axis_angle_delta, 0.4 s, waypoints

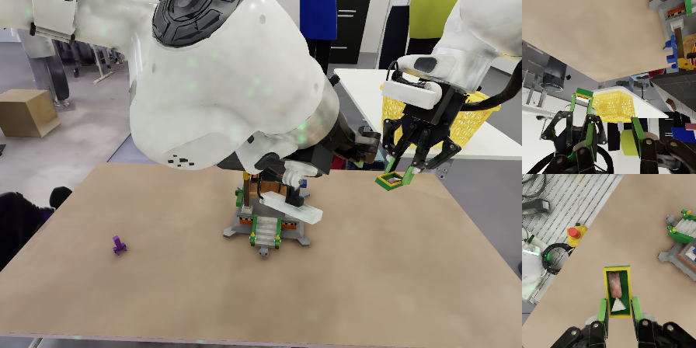R 352 -238 271, -24 29 -93, 78 62 -1, 30. L 300 -112 335, 54 -52 -66, 53 82 -22, 46. Camera -101 18 577, 82 1 -57, 3 -100 2

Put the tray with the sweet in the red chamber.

right position: -1.0 0.0 0.8; rotation: 0.16 0.03 0.99 2.9; gripper: 0.0
left position: -0.4 -4.0 -1.5; rotation: 0.33 -0.73 -0.60 15.4; gripper: 4.6
